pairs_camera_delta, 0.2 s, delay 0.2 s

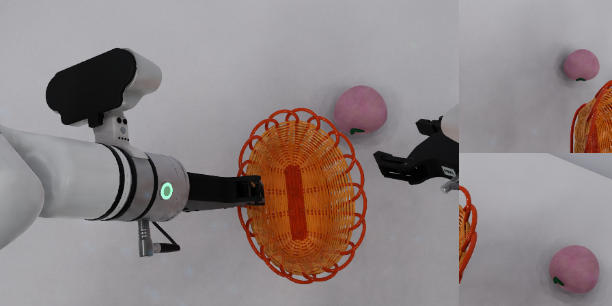R 204 -11 765, -38 -18 91, 80 -56 22, 61. L 23 45 673, 57 11 82, 82 -16 -55, 7. Camera 781, 0 -38 -93

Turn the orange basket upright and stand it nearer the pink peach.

R: position x=+4 y=-3 z=+0 rotation rx=-0.5 ry=+0.5 rz=+1.4 grip=+1 | L: position x=+0 y=+1 z=+0 rotation rx=-0.2 ry=+0.1 rz=+0.1 grip=-7
